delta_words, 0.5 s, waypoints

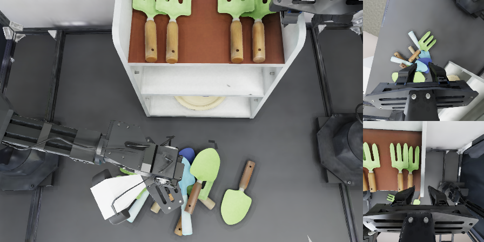R 191 385 303, 2 94 34, 100 -2 -1, 42. L -77 629 69, -22 98 0, -48 -11 87, 37. Camera 791, -2 95 31, 100 2 0

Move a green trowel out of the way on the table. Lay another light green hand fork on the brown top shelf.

R right 2 down 8 away 1 cw 1 tipleft 1 open 1 L right 6 down 33 near 26 tipaway 1 cw 36 tipright 1 open 1
